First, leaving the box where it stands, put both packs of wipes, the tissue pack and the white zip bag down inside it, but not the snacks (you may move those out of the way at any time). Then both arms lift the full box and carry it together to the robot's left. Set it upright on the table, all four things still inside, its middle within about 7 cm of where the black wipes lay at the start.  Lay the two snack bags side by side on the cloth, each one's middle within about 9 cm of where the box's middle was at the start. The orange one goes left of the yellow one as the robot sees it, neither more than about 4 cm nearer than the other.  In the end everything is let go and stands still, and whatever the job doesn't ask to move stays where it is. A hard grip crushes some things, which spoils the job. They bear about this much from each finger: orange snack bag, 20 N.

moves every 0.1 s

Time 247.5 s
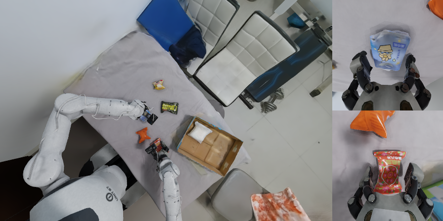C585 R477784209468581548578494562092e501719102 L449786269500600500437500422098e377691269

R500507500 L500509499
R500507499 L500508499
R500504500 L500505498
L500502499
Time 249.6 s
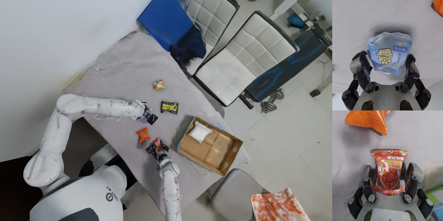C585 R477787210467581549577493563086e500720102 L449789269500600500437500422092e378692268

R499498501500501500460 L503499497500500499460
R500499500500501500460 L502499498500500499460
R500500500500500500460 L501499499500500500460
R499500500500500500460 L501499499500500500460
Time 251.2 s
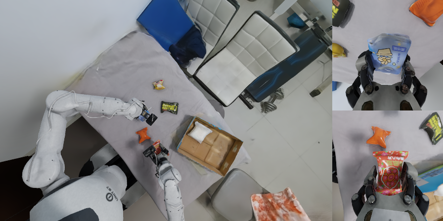C585 R477761210468581549578493563068e505714101 L449769268501600500437501422075e374684271

hold
hold
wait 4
R505496500500502500490 L503500496500501500490
R510492500500504500490 L505500492
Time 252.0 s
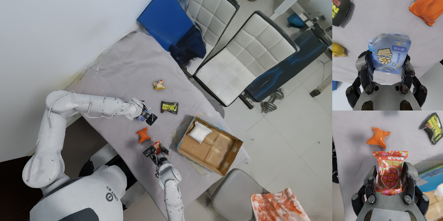C585 R478760210468581549579494561068e505713101 L449768268501600500437501422075e374684271

R521485501501508499490 L508500487500503500490
R528480502502511498490 L509500484500503500490
R533481502503513498490 L511501481500504500490e514495501
R534484501503513498490 L512501479500504500490e516494501
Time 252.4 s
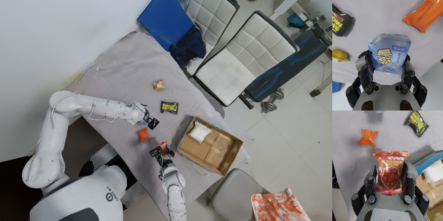C585 R488753210478580556587490548068e506711098 L453768261501600500434501425075e378684271

R535489501502512498490 L513500479500504500490
R536492502502512499490 L513500478500504500490
R538496502502512499490 L513501477500504500490
R539499501502512499490 L513501477500504500490
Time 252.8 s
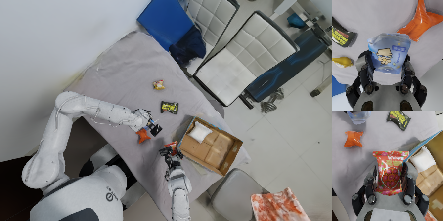C585 R502750211489579560594488533068e507710095 L458768253501600500430501429075e385684270

R538501501502512499490 L512500478500504500490e519494498
R538501501502513499490e497504497 L512500478500504500490e520491498
R538501501502512498490e497505499 L513500479500505500490
R537501501502512499490 L513500478500504500490
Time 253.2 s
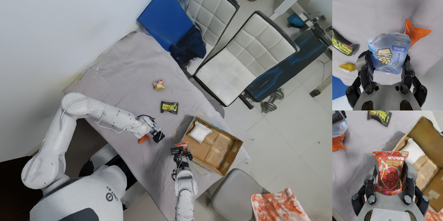C585 R517750211501577563598485516068e506710094 L463768244501600500426501433075e392682268

R537501501502512499490 L513501479500504500490
R537501501502512499490 L513501479500504500490
R537501502502512499490 L512501479500504500490e522492494
R537500502502512499490 L512501479500503500490e523490493
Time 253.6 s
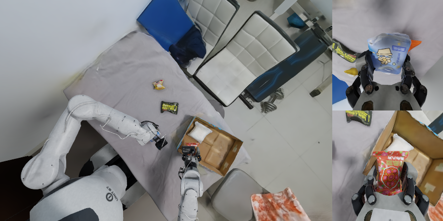C585 R532751211513576564599484499068e506710095 L467768235501600499423501437075e399682266

R537499502502512499490 L513500482501504500490
R538499502502512498490 L514500480500504500490
R538499502502512498490 L513501479500504501490
R537500502502511499490 L513501479500503501490
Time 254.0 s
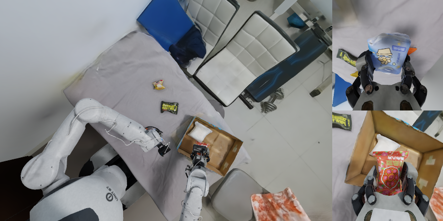C585 R546751211525574563597482483068e507711098 L472768227501600500419500441075e407681262

R538500502502511499490 L513501479500503500490e522492489
R539499502502512498490 L513502479500504500490e522491489
R538498502503512498490e498504514 L513504482501505500490
R537499502503512499490e498504516 L512506481501504500490
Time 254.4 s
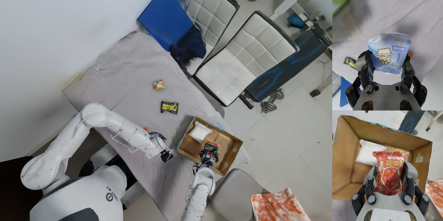C585 R561751212536571560592481467068e507711103 L477769218501600500416500446075e415680257

R537501501502512500490 L511510482500504500490
R537501501502512499490 L510514483500505500490
R536504503502513498490 L508519487500505500490e515504486
R534510504502513498490 L506522488500504500490e513505486
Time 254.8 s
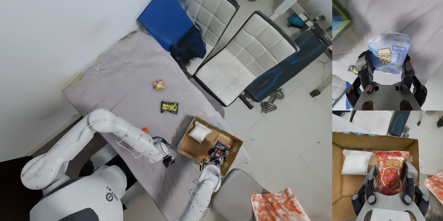C585 R575753212548569554585481450068e507711110 L481774212501600499413500451075e420682252

R525520506501507499490 L504522494501504500490
R519528506 L503522494501504500490
R512534506 L502521495
R508535506 L501519497
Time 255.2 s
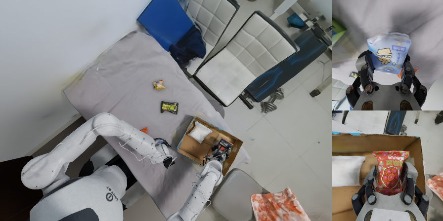C585 R582764215550568553583481447068e505712119 L483782209501600500411501455075e423686248

R506535507 L500516499
R506535506 L499513500
R505530504 L499510499
R504525503 L500507500
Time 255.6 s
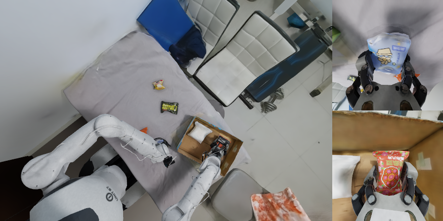C585 R584777218550569553583481447068e503711128 L482786209501600500411501455075e423688247

R504519502 L500504499500501501526
R503515502 L500502500500501500526
R502508500500500500520 L500501500500500500523
R502502500500500500520 L500501500500500500506
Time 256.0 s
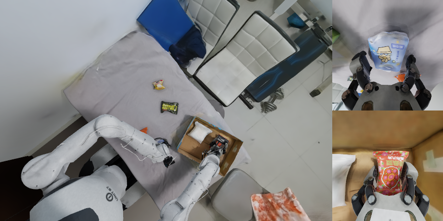C585 R585782218550569553583481447076e501710134 L483787209501600500411501455099e423688246

R502499500500500499518 L500498500
L500495500
R501492500 L500490500
R501487498 L501487500
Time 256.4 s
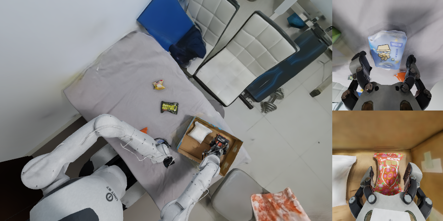C585 R585780218550569553583481447086e502710133 L482785209501600500411500455100e423687247

R500477498 L501482500
R498470497 L501478500
R495461493 L501474500
R493457490 L502473500
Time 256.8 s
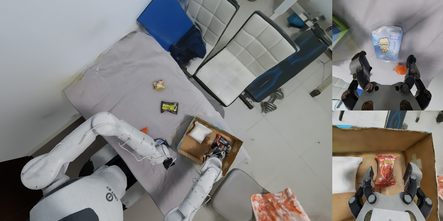C585 R583767216550569552582481447086e504711123 L482776209500600500411500455100e423683249

R493464491e503505477 L502478500
R495474494e500505487 L502485501
R496483496 L500490501
R498486496 L500492500
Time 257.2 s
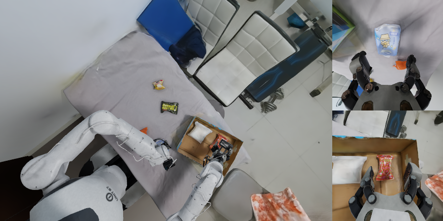C585 R581757214550568553583481447086e505712117 L482771209501600500411501455100e422680251

R498488496 L501493500
R499492497 L501495500
R499490497 L500493500
R498486495 L500490500e502486501
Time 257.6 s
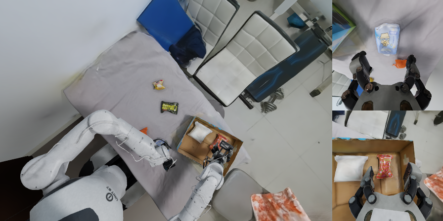C585 R580754213550569553583481447086e506712115 L482769209501600500411501455100e422679251

R499489497 L501492500e502487501
R500496499 L501497502
hold
hold
hold
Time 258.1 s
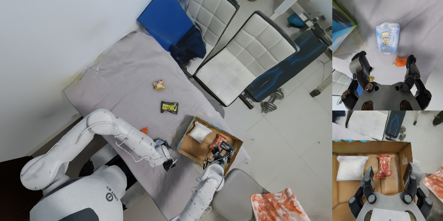C585 R580751213550568553583481447086e506712114 L482767210501600500411501455100e423676252

R494500499499499501511 L502500505499498499500
R487500499497497501511 L503500511499495499500
R476498499495494501508 L505500523499491498500
R467498499494492502500 L507499530498487496500
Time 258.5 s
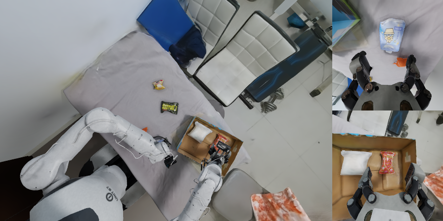C585 R575751212547571552585480451097e506712112 L483767213502600499413501450100e421676253

R464497500494491502500 L508499536498485496500
R464497499493491502500 L508500536498486496500
R464497499493491502500 L508500534497486496500
R464497499494490502500 L507500535498485496500
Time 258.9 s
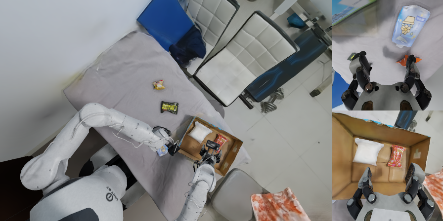C585 R561750212538578550591479464097e506712109 L486767227509600496425504434100e415676258

R464497499494490502500 L507499535498485496500
R465497499493491501500 L507500535497486496500
R464497500493491501500 L507500536497486496500
R464496500494491502500 L507500536498485497500
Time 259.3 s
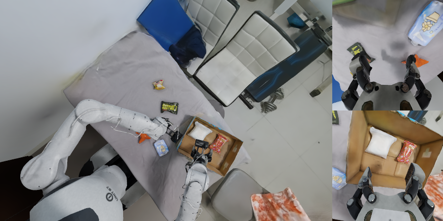C585 R544749211528584546596479479097e506712109 L490767242516599495442505419100e409677262

R464495500494491502500 L507499535498485497500
R464496500494490502500 L508499535498485496500
R463496501494490502500 L507500536498485496500e490510503
R464496500493491502500e509486504 L507500535498486496500e492510502
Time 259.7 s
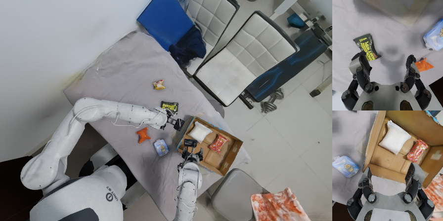C585 R532748210520589541598481492097e507711110 L493766254521598496457505410100e407678263

R463498501493490502500e511483505 L507501535497485496500
R467499498493490500500 L507500536497485496500
R466502498493491501500 L504500527499489497500
R464503500493490502500 L502500518499493498500
